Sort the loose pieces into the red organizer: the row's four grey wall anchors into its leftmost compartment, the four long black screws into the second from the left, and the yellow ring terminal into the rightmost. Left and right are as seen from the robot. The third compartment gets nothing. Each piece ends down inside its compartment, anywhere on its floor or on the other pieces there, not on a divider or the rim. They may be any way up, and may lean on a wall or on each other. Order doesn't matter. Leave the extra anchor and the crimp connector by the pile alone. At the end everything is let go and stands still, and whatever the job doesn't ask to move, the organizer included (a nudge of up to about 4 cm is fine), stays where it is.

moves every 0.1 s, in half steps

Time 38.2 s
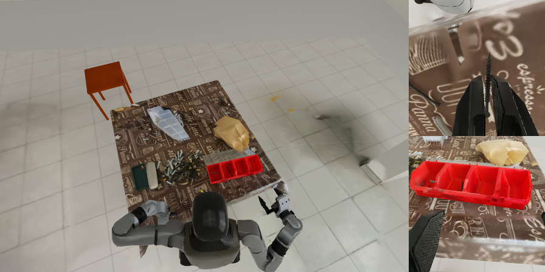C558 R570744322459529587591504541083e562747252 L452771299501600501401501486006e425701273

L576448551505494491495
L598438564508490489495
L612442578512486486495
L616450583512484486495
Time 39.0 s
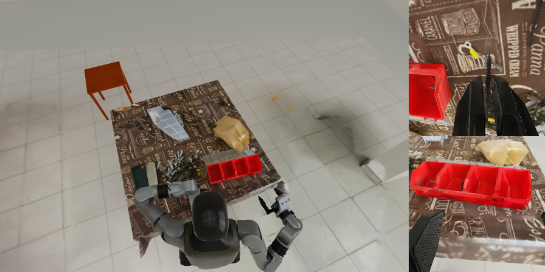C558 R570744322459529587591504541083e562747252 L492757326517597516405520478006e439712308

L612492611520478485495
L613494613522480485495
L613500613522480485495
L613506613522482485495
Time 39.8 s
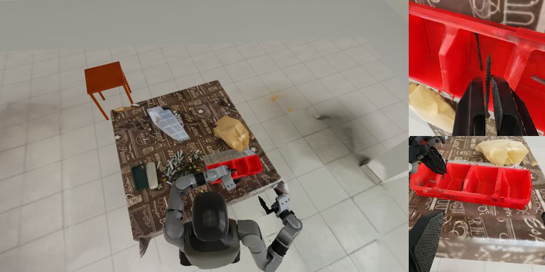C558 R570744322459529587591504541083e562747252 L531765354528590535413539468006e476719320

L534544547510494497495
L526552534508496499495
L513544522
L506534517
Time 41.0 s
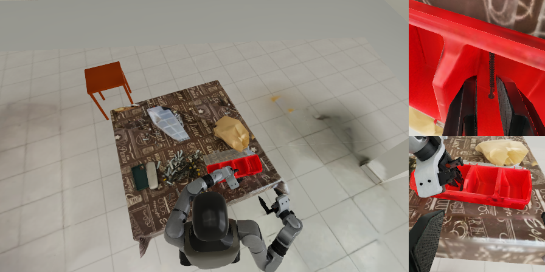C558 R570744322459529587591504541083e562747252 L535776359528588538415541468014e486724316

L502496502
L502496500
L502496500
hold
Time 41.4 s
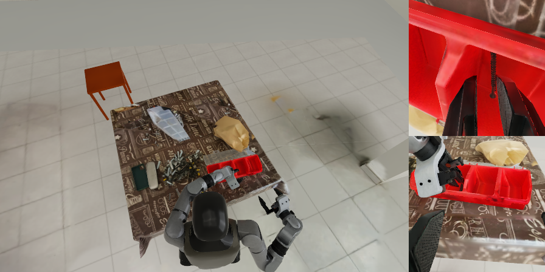C558 R570744322459529587591504541083e562747252 L536775359528588538415541468014e486724316

hold
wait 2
L494474497500500502508
L489446492500500502508
L465418477493506503506
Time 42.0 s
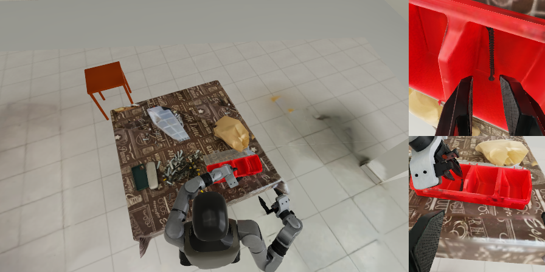C558 R570744322459529587591504541083e562747252 L532770360525588540413539468021e481721318

L447406458489510505500
L413416443485516508500
L399434429482520510500
L381458425478524511500
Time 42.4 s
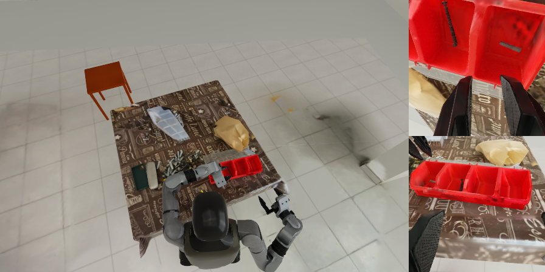C558 R570744322459529587591504541083e562747252 L516758355521592533410531469022e465714320

L378474422478526511500
L373492424478526513500
L371502425478526515500
L373512427478528515500
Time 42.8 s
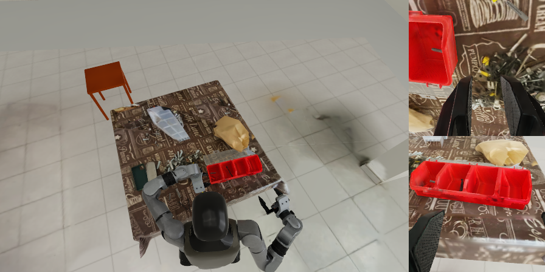C558 R570744322459529587591504541083e562747252 L488755343513597518404517478022e443710312

L370520431478528513500
L372534433478526513500
L372546435480526513500
L385558443482522512500
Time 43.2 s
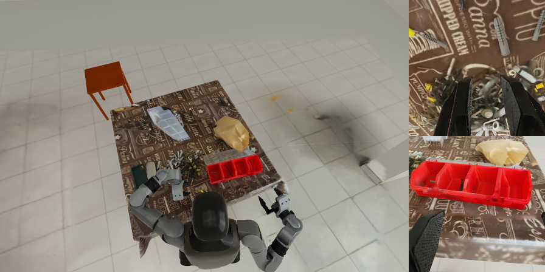C558 R570744322459529587591504541083e562747252 L465761332505600506401506489022e432710301

L394562451486518510500
L426552465489512507500
L447538476493508505500
L475520490
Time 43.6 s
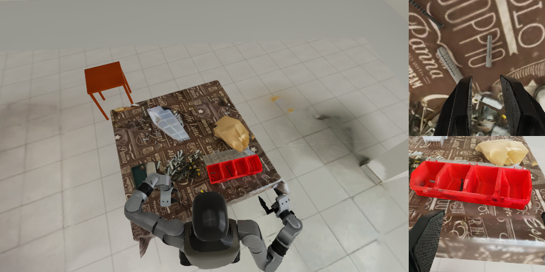C558 R570744322459529587591504541083e562747252 L452770327501600500400501497022e429711296

L487510494
hold
hold
hold
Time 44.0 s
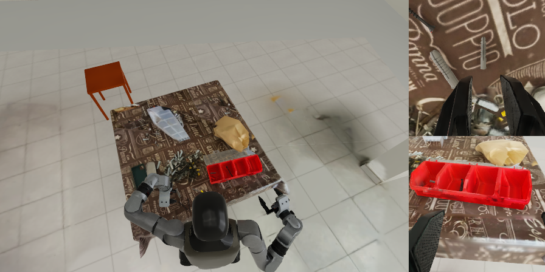C558 R570744322459529587591504541083e562747252 L451770326500600500400500497022e429711296

hold
hold
hold
hold
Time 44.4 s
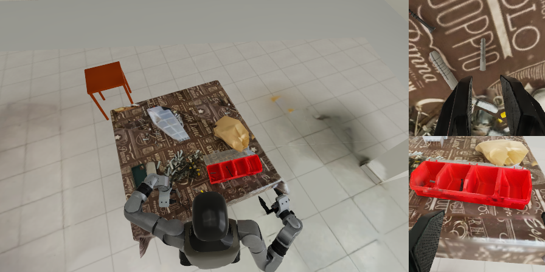C558 R570744322459529587591504541083e562747252 L451771326501600500400501497022e429712295

hold
L502520498
L503540496
L500550502
L499548506
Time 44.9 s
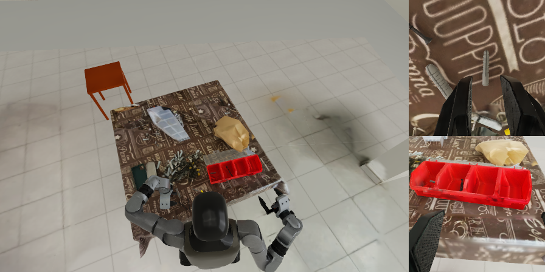C558 R570744322459529587591504541083e562747252 L452776325502600498400502497022e429714295

L497538506
L497530506
L499516506
L501510504
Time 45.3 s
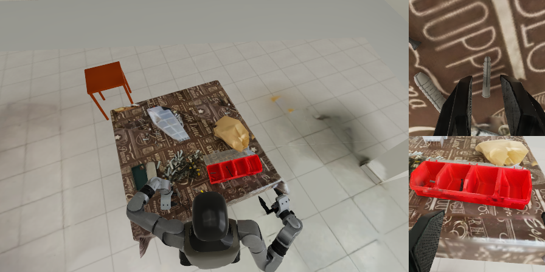C558 R570744322459529587591504541083e562747252 L451781326502600499400502496022e429717296

L500504502502502500477
L500504500500502500477
L500504500500502500488
L500504498500502502495
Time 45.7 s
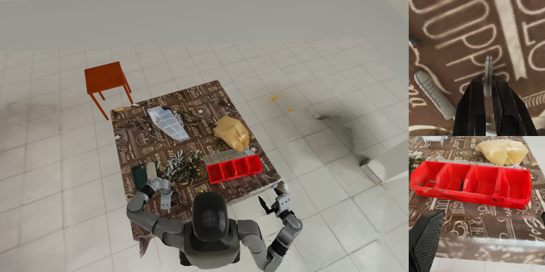C558 R570744322459529587591504541083e562747252 L452781326502600500400502496005e429717296

L500504498500502502495
L500504498500502502495
L500488498
L500474498
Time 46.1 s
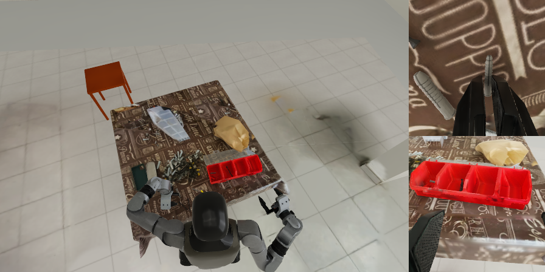C558 R570744322459529587591504541083e562747252 L452781326501600500400501497005e429717296

L500450498
L502434498
L505452497
L505476495
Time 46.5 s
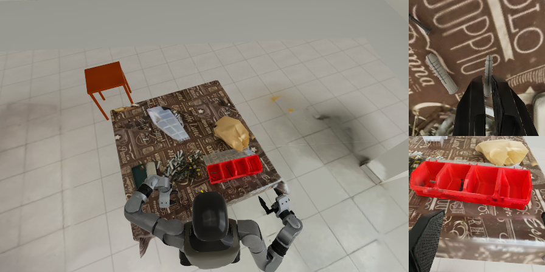C558 R570744322459529587591504541083e562747252 L451773326501600500400501497005e428713295

L503494496
L502496500
L502496502
L500496502
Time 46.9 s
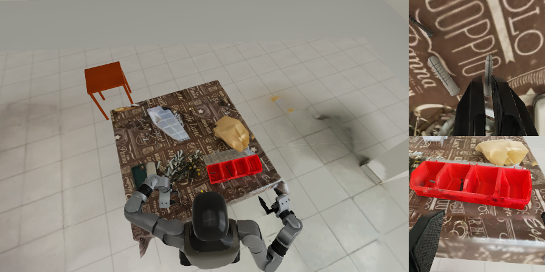C558 R570744322459529587591504541083e562747252 L451772326501600500400501497005e428712295

L502496502
hold
hold
hold
